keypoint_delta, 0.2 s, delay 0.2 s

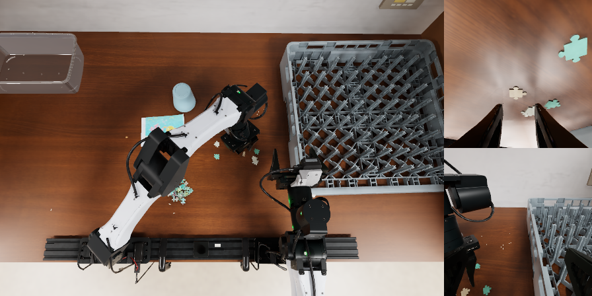R 195 709 214, -5 9 99, 100 2 5, 94. L 80 857 265, 20 94 -28, 79 1 61, 32. Camera 885, 1 95 30, 100 -1 0

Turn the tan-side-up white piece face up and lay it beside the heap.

R500500500 L500503500503500503496499497
